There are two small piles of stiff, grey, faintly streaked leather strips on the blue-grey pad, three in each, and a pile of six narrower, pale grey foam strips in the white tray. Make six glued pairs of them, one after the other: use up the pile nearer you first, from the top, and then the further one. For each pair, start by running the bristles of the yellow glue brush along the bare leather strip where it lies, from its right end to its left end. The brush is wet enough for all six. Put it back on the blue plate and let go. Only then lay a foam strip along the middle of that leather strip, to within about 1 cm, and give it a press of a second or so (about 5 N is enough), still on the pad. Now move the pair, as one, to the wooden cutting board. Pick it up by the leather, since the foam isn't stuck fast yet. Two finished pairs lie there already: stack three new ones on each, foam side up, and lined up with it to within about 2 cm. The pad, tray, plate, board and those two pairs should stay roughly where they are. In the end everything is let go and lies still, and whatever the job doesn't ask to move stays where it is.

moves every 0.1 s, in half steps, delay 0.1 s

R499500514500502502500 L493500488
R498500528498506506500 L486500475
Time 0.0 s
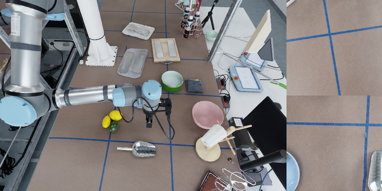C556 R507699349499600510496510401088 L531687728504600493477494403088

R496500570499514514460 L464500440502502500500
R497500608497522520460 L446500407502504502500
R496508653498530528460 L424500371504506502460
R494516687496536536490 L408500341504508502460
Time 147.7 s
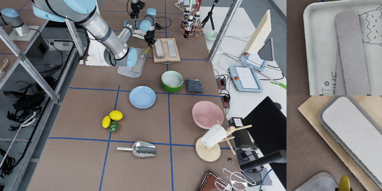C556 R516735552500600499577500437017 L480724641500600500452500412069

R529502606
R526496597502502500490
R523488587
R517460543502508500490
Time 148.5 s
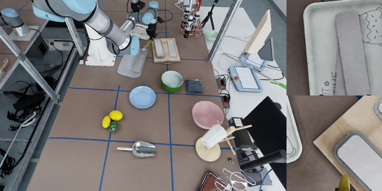C556 R520730567500600500574500433017 L480724641500600500452500412069

R490472312491546511490
R489484294487550517490
R486492284483552523490
R486494280482552529490
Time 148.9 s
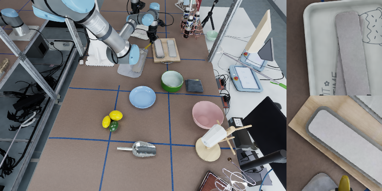C556 R519726546496600497562500421017 L480724641500600500452500412069

R484496279480552531490
R484496279482554533490
R484496279484554533490
R484496279488554531490 L502500498
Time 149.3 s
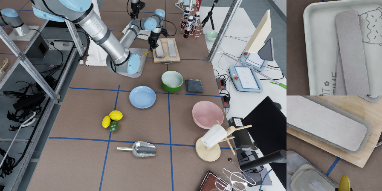C556 R517725517480598491541500409017 L480724641500600500452500412069

R484496279492554527490 L504500496
R484496281495554518490 L513512481500494500500
R486496280497554512490 L522524469500488500500
R486496280498554506490 L533552448500480500500
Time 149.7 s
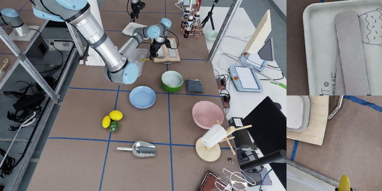C556 R515725494470595493523500403017 L481724641500600500453500412069

R486496280500554502490 L542576433500474500500
R486496280500552500490 L542598433500476500500
R484496283500552500490 L538614437500478500500
R484496283500552500490 L529608452500484500500
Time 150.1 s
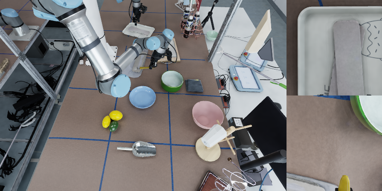C556 R514725468467594499501500400017 L485732634500600500461500408069

R484496283500554500490 L518596467500490500500
R484496283500554500490 L511572479500494500500
R484496283500554500490 L505550490
R485500291500552500490 L502534494
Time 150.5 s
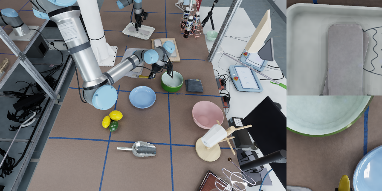C556 R512725443468594506479500402017 L488744629500600500466500406069

R485504299500548500490 L500522498
R487528328500542500490 L500516498
R489552356500534500490 L500512498
R492568398500524500490 L500508498
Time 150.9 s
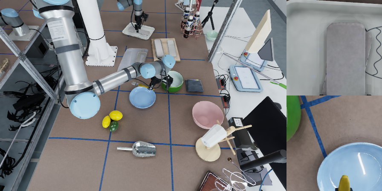C556 R511726419469594513461500408017 L488747629500600500466500406069

R494578432500516500490 L500506498
R496562460500510500490
R497546478500506500490
R495528488
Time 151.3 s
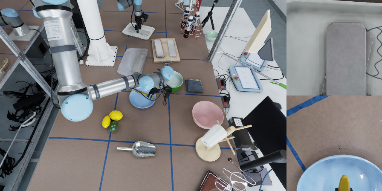C556 R510735409471594515453500412017 L488748629500600500466500406069

R498516494
R498508496
R498504496
hold
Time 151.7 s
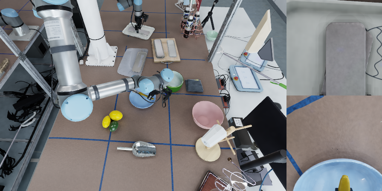C556 R510737409471594515453500412017 L488748629500600500466500406069

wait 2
R498506498
R500512500498500498490
R500526500
R500540500
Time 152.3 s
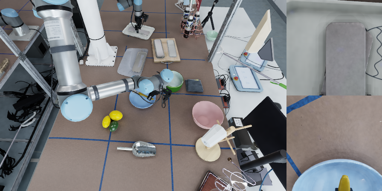C556 R510738409471594515452500412017 L488748629500600500466500406069

R500542500
R500542502
R502534502
R502526504
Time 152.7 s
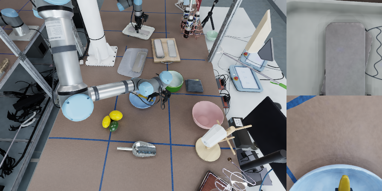C556 R509742408471595515452499412017 L488748629500600500466500406069

R502518504502500498523 L500500502500500500486
R502512504502500498523 L500500502500500500486
R502508504502500500523 L500500502500500500486
R502504502500500500523
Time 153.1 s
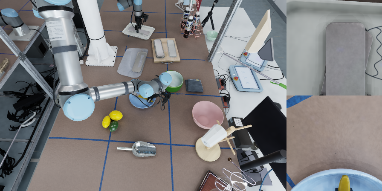C556 R509745408472595515452500412022 L488748629500600500466500406064

R502502502500500500512 L500500500500500500495
hold
R502500504
R502500504
R502500504
R502500504
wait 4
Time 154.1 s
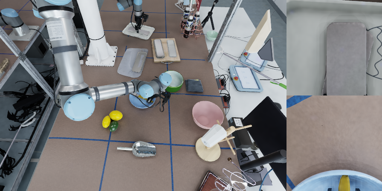C556 R510746409472595515452500412040 L488748629500600500466500406057

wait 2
R500490498 L500486500
R500480498 L500474500
R494452500502500504500 L502444500
R490426503504500506500 L500418500
R480404507507500514500 L503414480502508500500
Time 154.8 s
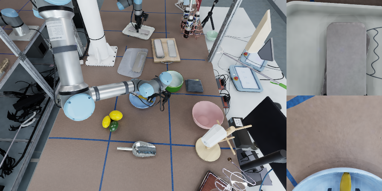C556 R509742409471595515452500412040 L488744628500600500466500406057

R471390514511500519500 L503420460502516500500
R475392512509500517500 L509442413500534500500
R481396509507500514500 L512464373500550500500
R490420507504500508500 L516480333500566500500
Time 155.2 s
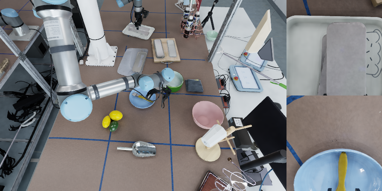C556 R507732410465592518453499412040 L489735624500600500460500408057

R496442504 L518490305500578500500
R498464502 L519496286500584500500
R500480500 L518498278500588500500
R500488500 L520500272500590500500
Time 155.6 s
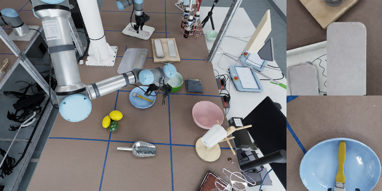C556 R506724411463591519453499412040 L491734602501600499435500424057

R502494500 L520500270502590500500
R502496500 L520500270502590500500
R502496498 L520500268502590500500
R502496498 L518500268502590500500
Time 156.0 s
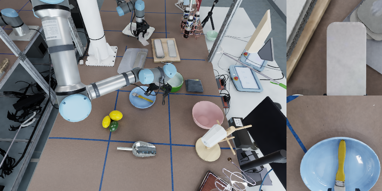C556 R506724411463591519453499412040 L494734574500600499412500453057

R502496498 L518500268500590500500
L518510270500590500500
L518518272500590500500
L515536297500580500500
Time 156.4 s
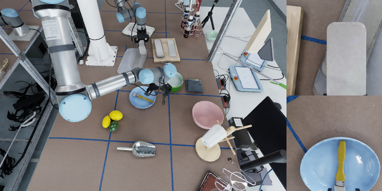C556 R506723411463591519453499412040 L497734547500600499401500489057

L513548321500570500500
L508548369500552500500
L504542410500536500500
L503528446500522500500
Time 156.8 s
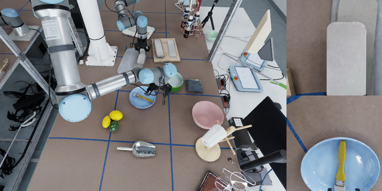C556 R506723411463591519453500412040 L499739525500600499402500519057

L500518470500512500500
L499510484
L498506492
L498504496
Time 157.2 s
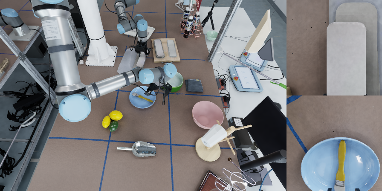C556 R506723411463591520453500412040 L499741520500600499403500525057

L498504498
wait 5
L494502494
L487504489
L472512474
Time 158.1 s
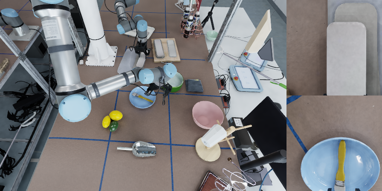C556 R506723411463591520453500412040 L499742520500600499403500526057

L458520463
L457524461
L460526462
L470524474
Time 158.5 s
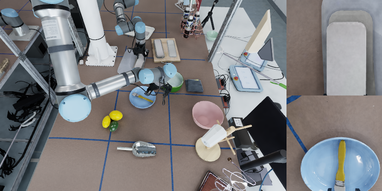C556 R506723411463591519453500412040 L495744516500600499403500526057

L481520483
L489516491
L496514496
L498510498500500500512
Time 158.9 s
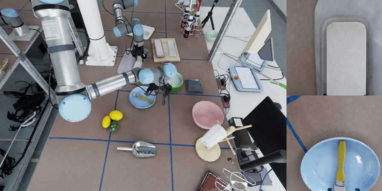C556 R506723411463591519453500412040 L492747514500600499403500526057

L500508500500500500512
L500504500500500500512
L500502500500500500512
hold
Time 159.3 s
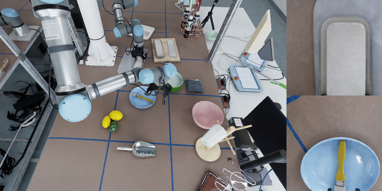C556 R506723411463591519453500412040 L492748514500600499403500526066

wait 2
L500496500
L500492500
L500486500
L500482500
L502484500500498500462
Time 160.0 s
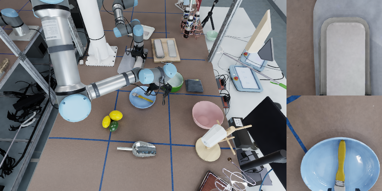C556 R506723411463591519453500412040 L491747514500600499403500526069

L502488500500498500462
L502492500500498500462
L504494500
L504498502500500500473
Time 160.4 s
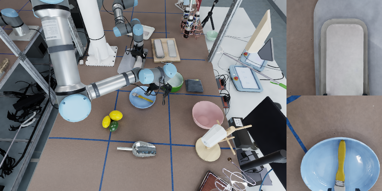C556 R506723411463591519453500412040 L491746513500600499403500526050

L504500502500500500487
L502504502
L502508502
L502510500
L502510502
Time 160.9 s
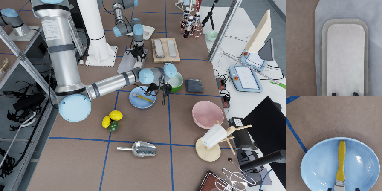C556 R506723411463591519453500412040 L492746513500600499403500526030

L500508500
L500506500
L500506502
L500506502
L500504502
L500504502
L500504502
L500504502
L500504504
L500504504
L500504504
L500504504
L500504504
L500504504
L500504504
L500504504
L500504504
L500504504
L500502504
L500500504
L500496504502500500540
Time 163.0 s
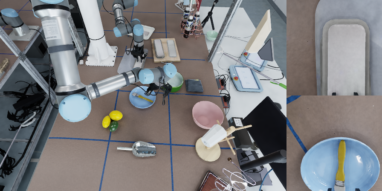C556 R506723411463591519453500412040 L492746513500600499403500526030

L500494504502500500540
L500494504502500500540
L500496502500500500540
L500500500500500500540
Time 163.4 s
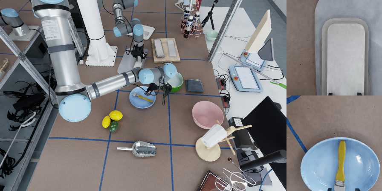C556 R506723411463591519453500412040 L492746514500600500403500525048

L500506500500500500526
L500514500500500500512
L500520500500500500511
L500524500
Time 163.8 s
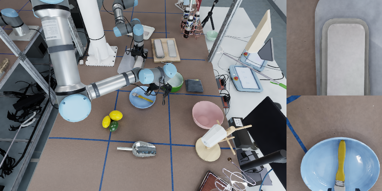C556 R506723411463591519453500412040 L492746514500600500403500525080

L500524500
L498520500
L498516500
L498512500
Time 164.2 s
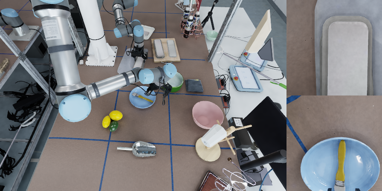C556 R506723411463591519453500412040 L492748514500600500403500525081

L498508500
L498508500
L496506500
L496506500
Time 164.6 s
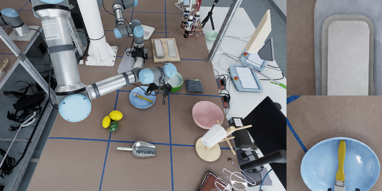C556 R506723411463591519453500412040 L492750514500600500403500525081

L496504500
L498504500
L498504500
L498504500
L498504500
L498504500
hold
hold
hold
hold
hold
hold
L500498500
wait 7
L500498500500500500492
L500498500500500500492
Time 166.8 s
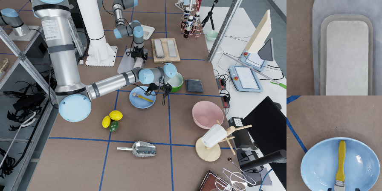C556 R506723411463591519453500412040 L492750514500600500403500525081

L500498500500500500492
hold
hold
hold
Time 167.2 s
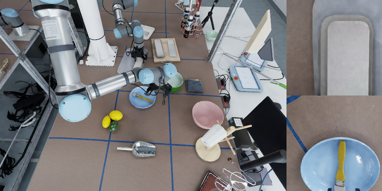C556 R506723411463591519453500412040 L492749514500600500403500525075

hold
R506508496 L500494500
R511516491 L500484500
R519540487500498500500 L502462500
R525560482 L502442502
R521582485 L515424511
R513600491 L527414520500496500500
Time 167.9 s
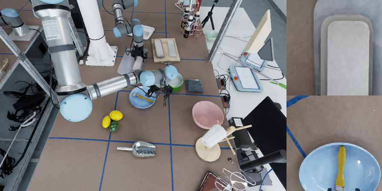C556 R508727409463591519453500412040 L491746513500600500403500525075

R506600496 L553422543500492500500
R502594498 L576436563500490500500
R500578500 L604458588500486500500
R500564500 L627474606500482500500
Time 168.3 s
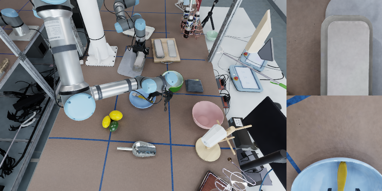C556 R509738408463591519453500412040 L497736517500600500403500523075

R498550500 L644488619500480500500
R498538500 L654494627500478500500
R498526500 L658498630500478500500
R498516502 L661500634500478500500
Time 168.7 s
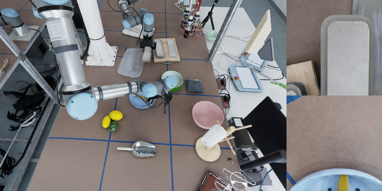C556 R509744408463591519453500412040 L513734530500600500401500516075

R498510502 L661502634500478500500
R500506502 L659502632500478500500
R500504502 L642502617500480500500
L625502606500482500500
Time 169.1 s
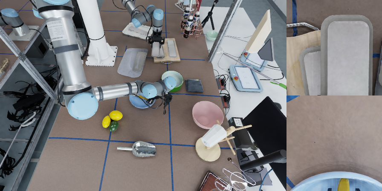C556 R509746408463591519453500412040 L531734545500600499400500507075

L595502582500486500500
L570502562500490500500
L545502541500494500500
L528502524
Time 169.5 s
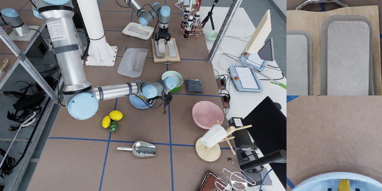C556 R509746408463591519453500412040 L544734555500600499400500500075

L515502515
L509502509
L504502508
L504502506
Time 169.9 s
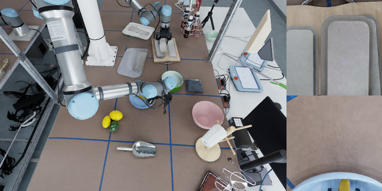C556 R509746408463591519453500412040 L546734557500600499400500499075

L504502506
L502502506
L502502506
L502502506
L502502504
L502502504
L502502504
L502502504
L502502504
L502502504
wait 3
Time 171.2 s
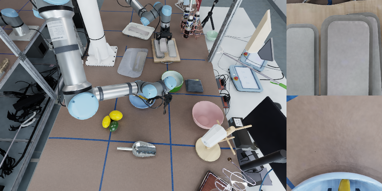C556 R509746408463591519453500412040 L546734558500600499400500499075

hold
hold
R500500498500500500466 L508498498
R500500498500500500466 L516498497
R500500498500500500466 L542500497
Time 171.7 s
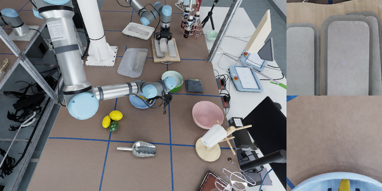C556 R509746408463591519453500412040 L547734558500600500400500499075

L564498494
R500500498500500500482 L588510492
R500500500500500500489 L604520493
R500500500500500500489 L606540493
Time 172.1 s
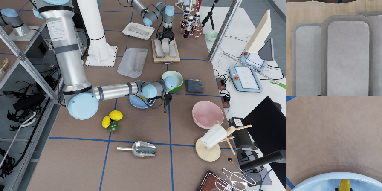C556 R509746408463591519453500411017 L553735558500600500400500499075

R500500500500500500489 L604554493
L582558495
L560556494
L538544496
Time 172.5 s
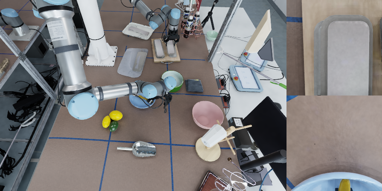C556 R509746408463591519453500411017 L565741558500600500400500499075

L522532495
L512520495500500500508
L506514496500500500508
L502508496500500500508
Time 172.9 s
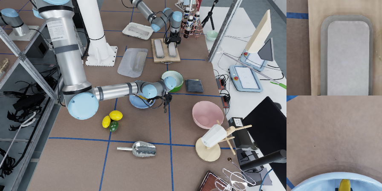C556 R509746408463591519454500411017 L569746558500600500400500499075

L500504494500500500508
L498502494
L498500494
L498500492
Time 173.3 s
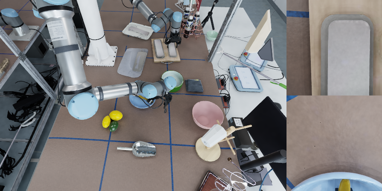C556 R509746408463591519454500411017 L569746558500600500400500499083

L498500492
L498500492
L498500492
L498500492
L498500494
L498500494
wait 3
